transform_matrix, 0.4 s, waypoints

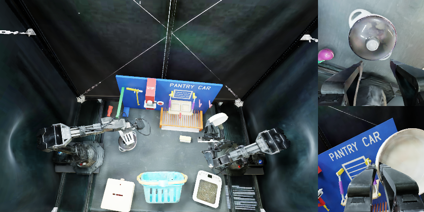R 137 -247 324, 97 1 25, 11 -91 -39, 3. L 94 221 148, 0 1 -100, -89 -45 0, 43. Camera -231 66 1244, 45 -4 -89, 1 -100 5
right matrix: -0.226 0.107 0.968 0.137 -0.404 -0.915 0.006 -0.247 0.886 -0.390 0.250 0.324; gripper: 0.003
left matrix: 0.452 -0.892 -0.003 0.094 -0.892 -0.452 0.012 0.221 -0.012 -0.002 -1.000 0.148; gripper: 0.043

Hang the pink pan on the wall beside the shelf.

right matrix: -0.335 -0.104 0.937 0.197 -0.538 -0.795 -0.280 -0.236 0.774 -0.597 0.211 0.344; gripper: 0.000
left matrix: 0.459 -0.888 -0.004 0.094 -0.888 -0.459 0.001 0.221 -0.002 0.003 -1.000 0.148; gripper: 0.044
